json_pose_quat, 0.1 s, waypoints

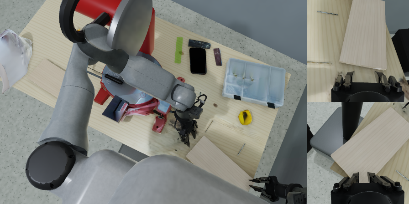R 220 -382 56, -7 41 -91, 86 48 16, 23. L 271 -89 35, -31 -46 -83, -95 19 25, 51. Camera 100 19 1022, 25 13 -96, 44 -90 0
{"right": {"position": [0.220, -0.382, 0.056], "rotation": [0.133, -0.479, -0.851, -0.167], "gripper": 0.023}, "left": {"position": [0.271, -0.089, 0.035], "rotation": [0.282, 0.632, -0.718, 0.071], "gripper": 0.051}}

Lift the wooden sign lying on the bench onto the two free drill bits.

{"right": {"position": [0.171, -0.416, 0.056], "rotation": [0.147, -0.647, -0.710, -0.237], "gripper": 0.024}, "left": {"position": [0.272, -0.089, 0.035], "rotation": [0.280, 0.632, -0.719, 0.076], "gripper": 0.052}}
